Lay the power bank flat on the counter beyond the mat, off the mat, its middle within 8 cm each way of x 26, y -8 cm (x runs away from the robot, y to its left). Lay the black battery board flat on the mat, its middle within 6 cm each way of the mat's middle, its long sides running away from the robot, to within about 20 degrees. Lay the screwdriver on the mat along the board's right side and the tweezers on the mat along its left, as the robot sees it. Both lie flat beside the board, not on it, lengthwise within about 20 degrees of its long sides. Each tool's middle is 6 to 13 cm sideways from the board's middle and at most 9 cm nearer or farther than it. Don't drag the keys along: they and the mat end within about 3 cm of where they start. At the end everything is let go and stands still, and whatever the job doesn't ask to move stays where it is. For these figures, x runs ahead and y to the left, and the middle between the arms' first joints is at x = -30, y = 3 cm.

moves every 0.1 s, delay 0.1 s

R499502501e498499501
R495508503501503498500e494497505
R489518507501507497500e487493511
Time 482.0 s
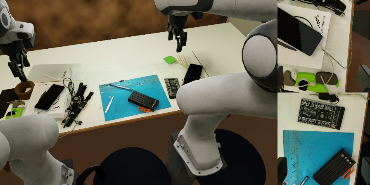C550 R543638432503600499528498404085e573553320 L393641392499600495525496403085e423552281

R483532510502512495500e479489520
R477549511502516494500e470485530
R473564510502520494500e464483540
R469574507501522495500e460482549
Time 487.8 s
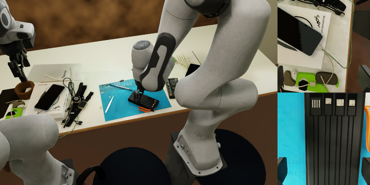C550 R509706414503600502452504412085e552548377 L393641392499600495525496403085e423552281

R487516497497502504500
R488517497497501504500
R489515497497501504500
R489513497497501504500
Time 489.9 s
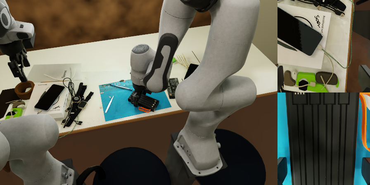C550 R505711413500600499451499413085e551553388 L393641392499600495525496403085e423552281

R502498499
R502499498
R503500497
R503500497
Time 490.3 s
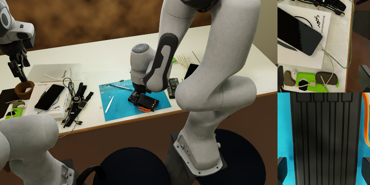C550 R505711414500600500451500413085e551552387 L393641392499600495525496403085e423552281

R503501497
R502500498
hold
hold
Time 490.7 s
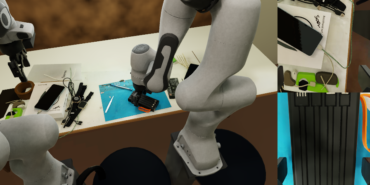C550 R505711413500600500451500413085e551552387 L393641392499600495525496403085e423552281

hold
hold
R500500500499500500460
R500500500499500500460
R501500501499500500460
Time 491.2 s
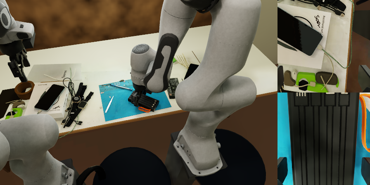C550 R505711413500600500451500413077e551552387 L393641392499600495525496403085e423552281

R502501501499500500460
R502501501499500500460
R501501501499500500460
R501501501500499500460
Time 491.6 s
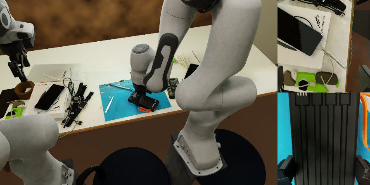C550 R505711413500600500451500413065e551552387 L393641392499600495525496403085e423552281

hold
hold
hold
hold
R500486501
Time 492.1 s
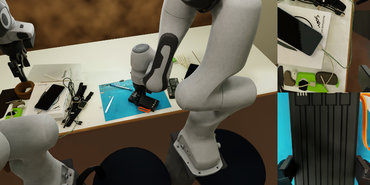C550 R505711413500600500451500413065e551552386 L393641392499600495525496403085e423552281

R500472501
R494459517
R491450535503498499490e491482430
R491459548505497498490e497489461
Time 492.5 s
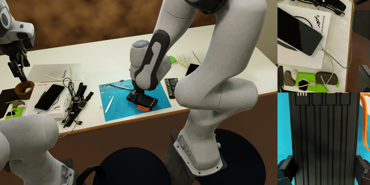C550 R503706414498600495451495413065e552550381 L393641392499600495525496403085e423552281

R485470555505497498490
R478483553503499500490
R480494538e515509540
R477501537e517514552
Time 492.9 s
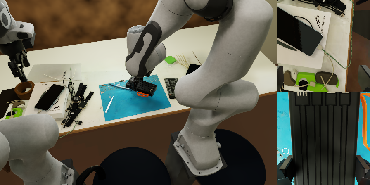C550 R502696428502600502455503411065e552548374 L393641392499600495525496403085e423552281

R474505539497501503490
R469505545497501503490
R471504537497501503490
R471504540497501503490
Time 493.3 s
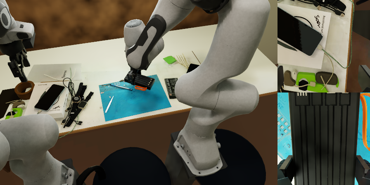C550 R499696438502600502456502410065e555550384 L393641392499600495525496403085e423552281

R471504542
R470504547499500501490
R473503539
R472504540
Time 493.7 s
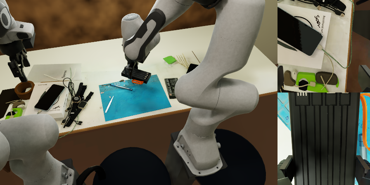C550 R495696449501600500457500409065e557554393 L393641392499600495525496403085e423552281

R472505542500500501490
R471504548
R475504541
R474505543500500501490
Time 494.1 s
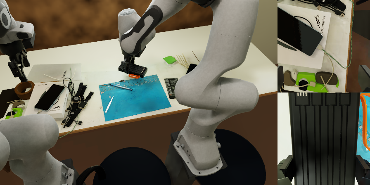C550 R490696460501600500458500409065e557559401 L393641392499600495525496403085e423552281

R474506545
R473506550500498500490
R476505542
R478515538
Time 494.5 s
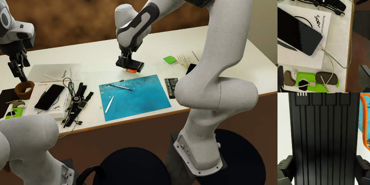C550 R486696470501600499459500409065e556564408 L393641392499600495525496403085e423552281

R480522532
R482527528
R484522522
R486521517
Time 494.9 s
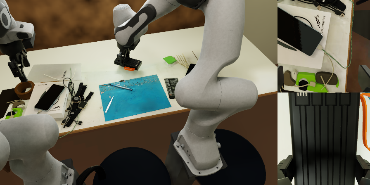C550 R483701477500600499460499408065e555571414 L393641392499600495525496403085e423552281

R489518513
R490516511
R491514510
R490513510
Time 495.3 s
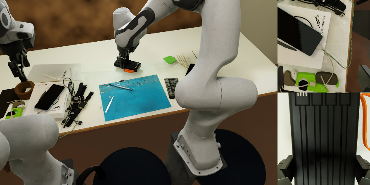C550 R483706478501600497460498408065e554575418 L393641392499600495525496403085e423552281

R489511510
R489510511503501501490
R488511511503501502490
R488510511503501502490
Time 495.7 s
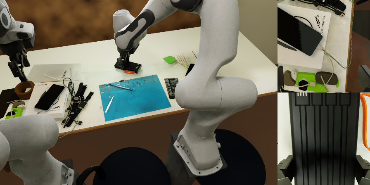C550 R483709478502600497461498408065e553576419 L393641392499600495525496403085e423552281

R488509510503501502490
R488506510503501501490
R488504510503501501490
R488503510503502501490
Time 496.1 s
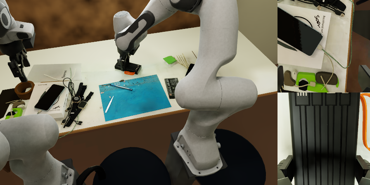C550 R483711478501600497461498408065e553578420 L393641392499600495525496403085e423552281

R489503510503502501490
R490503509502502501490
R493503506
R496502503
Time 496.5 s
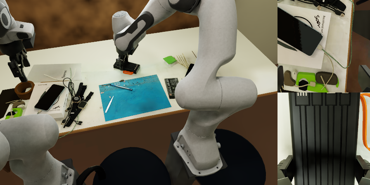C550 R481711480500600499461499408065e552579420 L393641392499600495525496403085e423552281

hold
hold
R501501498
R501501498
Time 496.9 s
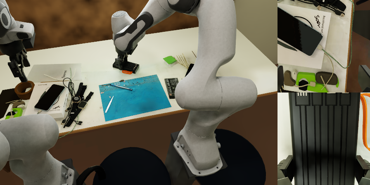C550 R480711481500600500460500408065e552580421 L393641392499600495525496403085e423552281

R501501498
R501501498
R501501498
R501501498
R501501498
R501501498
R501501498
R501501498
R501501498
R501501498
R501501498
R501501498
R501501498
R501501498500500500520
R501501498500500500520
R501501498500500500520
R501501499500500500515
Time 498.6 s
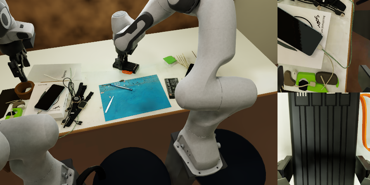C550 R480712481500600499460499408076e552580421 L393641392499600495525496403085e423552281

R500498502
R500495505
R500495505
R500495505
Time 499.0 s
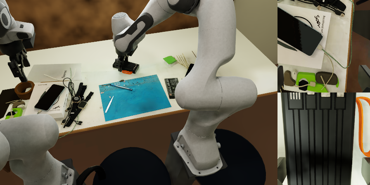C550 R480713480500600498460499408085e552580421 L393641392499600495525496403085e423552281

R501495504
R501495503
R501496502
R500497501
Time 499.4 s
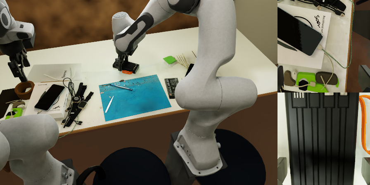C550 R480712481500600499460499408085e552580421 L393641392499600495525496403085e423552281

R500484499
R501472497
R503460481500499499491
R506453463499499499491
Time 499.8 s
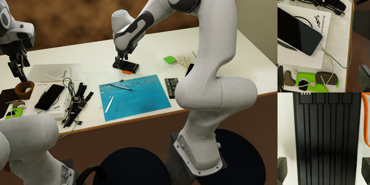C550 R480708482499600501460501408084e552578419 L393641392499600495525496403085e423552281

R510464447497498499479
R514477437496499499487
R516490435496499499488
R515497436497499500487
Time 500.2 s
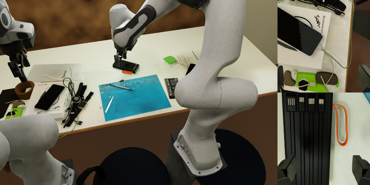C550 R480698473500600502463502407064e555568412 L393641392499600495525496403085e423552281

R513500438497499501487
R512499440497500501488
R512499442498500501487
R511498446498500501488
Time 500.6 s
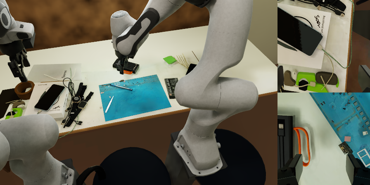C550 R483698457501600501465501406051e555562404 L393641392499600495525496403085e423552281

R511498451498500500488
R510498458
R508501467499501500493
R507504474499501501493
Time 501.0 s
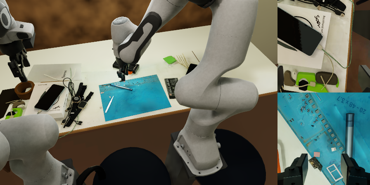C550 R485699444501600501467501406039e555558398 L393641392499600495525496403085e423552281

R505507479499501501493
R504507483
R503507486
R502506488
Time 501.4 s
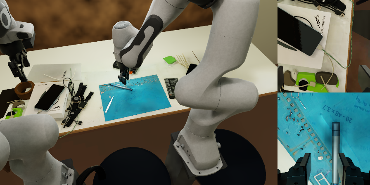C550 R486700439501600500467500406032e554556396 L393641392499600495525496403085e423552281

R502507489
R502507489
R502507491
R502505493
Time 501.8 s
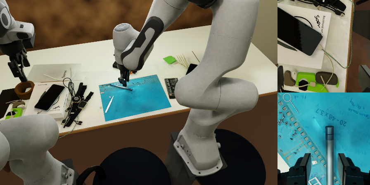C550 R486702436500600500467500406032e554556396 L393641392499600495525496403085e423552281

R501503495
R501502496
R501502497
R501502497
R501502497
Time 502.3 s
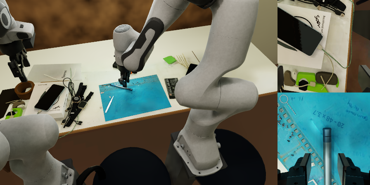C550 R486703436500600500467500406032e554557396 L393641392499600495525496403085e423552281

R500501498
hold
hold
hold
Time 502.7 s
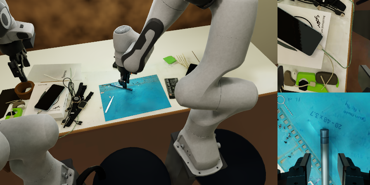C550 R486703435500600499467499406032e553557396 L393641392499600495525496403085e423552281

hold
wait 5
R501506499
R500511499500499500500
R500514498
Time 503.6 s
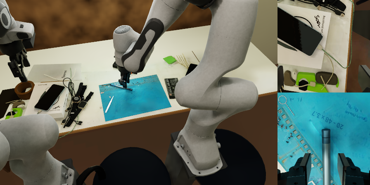C550 R487703435501600501467501406032e553556396 L393641392499600495525496403085e423552281

R498515497499499501500
R496515497
R495516497497499502500
R494518497496499502500
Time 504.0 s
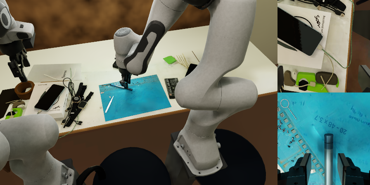C550 R488705435502600503468503405032e552557397 L393641392499600495525496403085e423552281

R494519497496500502500
R493518498496500502500
R492515499497500502500
R491512500497500501500
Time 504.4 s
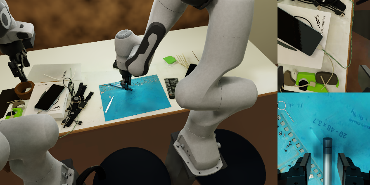C550 R489707435501600502469502405032e552558398 L393641392499600495525496403085e423552281

R491510501497501501500
R491509501497501501500
R492508502497501501500
R493508502
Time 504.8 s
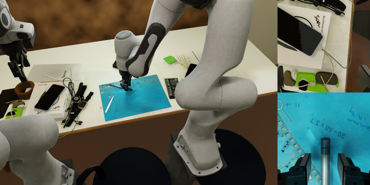C550 R488708434501600502469502405032e551559399 L393641392499600495525496403085e423552281

R495507501
R497505500
R500502500
hold
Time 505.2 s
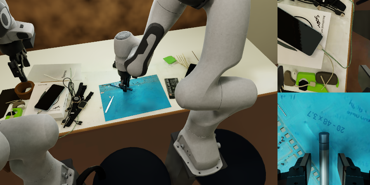C550 R486710434500600499468499405032e551561402 L393641392499600495525496403085e423552281

R502497501
R502497500
R502497500
R502497500
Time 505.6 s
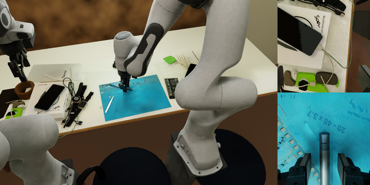C550 R486711435500600499468499405032e551561403 L393641392499600495525496403085e423552281

R502497500
R502497500
R502497500
R502497500
R502497500
R502497500
R501498499
R501499498
R501500498
R502500497
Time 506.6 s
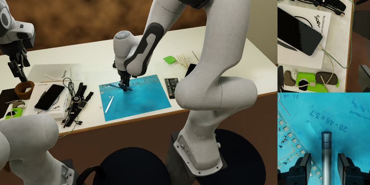C550 R486710435501600499468500405032e551561402 L393641392499600495525496403085e423552281

R502500498
R501500498
hold
hold
hold
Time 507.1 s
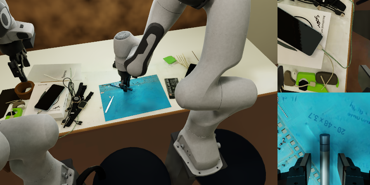C550 R487710435501600499468500405032e551561402 L393641392499600495525496403085e423552281

hold
R499500500500500501468
R499500500500500501468
R499500500500500501469
R499500500500500501483
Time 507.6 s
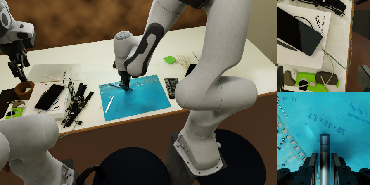C550 R487710435501600499468500405010e551561402 L393641392499600495525496403085e423552281

R500500500500500501490
R499500500500500501490
R500500501500500501490
hold
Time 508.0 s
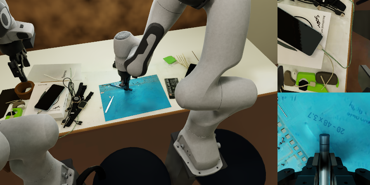C550 R486710434500600499468500405010e551561402 L393641392499600495525496403085e423552281

hold
hold
hold
R501487499500498500490
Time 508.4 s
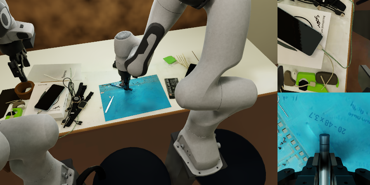C550 R487710435500600500468500405010e552560402 L393641392499600495525496403085e423552281

R502473499500496500490
R506467499500489499490
R513467499501482498490
R518475497501478497490
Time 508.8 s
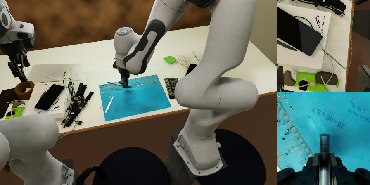C550 R486704435498600499476499403010e554558399 L393641392499600495525496403085e423552281

R520483495500476497490
R519490494499476497490
R518493495499475498490
R516496495499475498490
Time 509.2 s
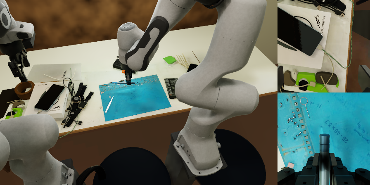C550 R492699435499600501502501400010e558554392 L393641392499600495525496403085e423552281

R514497496499475499490
R513497496499475499490
R512497497499475499490
R512497498499475499490
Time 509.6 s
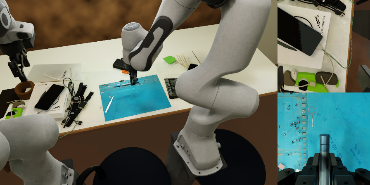C550 R497699434500600500530500404010e560552390 L393641392499600495525496403085e423552281

R512497498500474499490
R513497498500474500490
R513497499500474500490
R513498499500474500490
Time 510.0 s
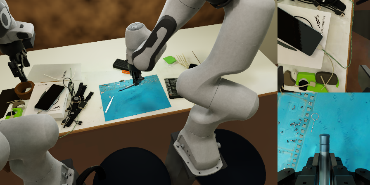C550 R501699434500600499555499416010e563552389 L393641392499600495525496403085e423552281

R512498500501474500490
R511498500501474500490e504497493
R511497501502474500490
R511497501502473500490
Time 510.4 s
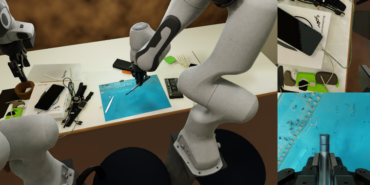C550 R506699433500600498575499434010e565551387 L393641392499600495525496403085e423552281

R511497502502473500490
R512498502502473500490
R511498502502473500490
R511498502501473501490
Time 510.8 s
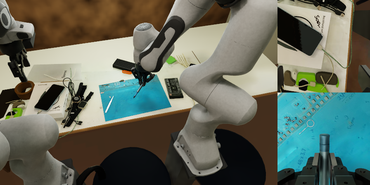C550 R511699433501600499591499458010e568550385 L393641392499600495525496403085e423552281

R509498502501473501490
R509498502500473501490
R507499501500474502490
R506500500499474502490
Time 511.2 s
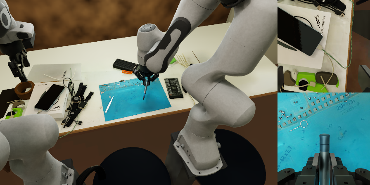C550 R516699433503600501599498485010e570550384 L393641392499600495525496403085e423552281

R505501499498474503490
R503505499498474504490
R502509499497474504490
R498513499497482504490
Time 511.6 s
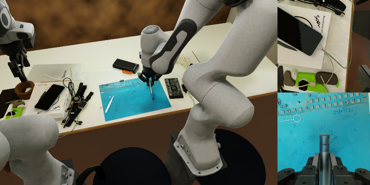C550 R521700434504600503599495513010e573550384 L393641392499600495525496403085e423552281

R494516499497490505490
R489516499497496505490e519518531
R487515500497498504490e516518530
R486513503498500504490
